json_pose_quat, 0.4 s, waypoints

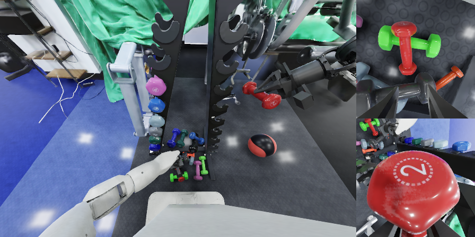R 465 -238 882, 15 65 -74, 19 72 67, 29. L 356 67 181, -16 -3 -99, -30 95 2, 39. Base. Camera 159 58 1161, 57 -1 -82, 0 -100 0
{"right": {"position": [0.465, -0.238, 0.882], "rotation": [0.037, 0.114, 0.927, 0.356], "gripper": 0.029}, "left": {"position": [0.356, 0.067, 0.181], "rotation": [0.079, 0.150, -0.985, 0.001], "gripper": 0.039}, "base": [0.000, 0.000, 0.000]}

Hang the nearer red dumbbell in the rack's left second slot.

{"right": {"position": [0.542, -0.242, 1.005], "rotation": [0.128, 0.131, 0.856, 0.483], "gripper": 0.000}, "left": {"position": [0.353, 0.051, 0.147], "rotation": [0.077, 0.134, -0.988, -0.006]}}
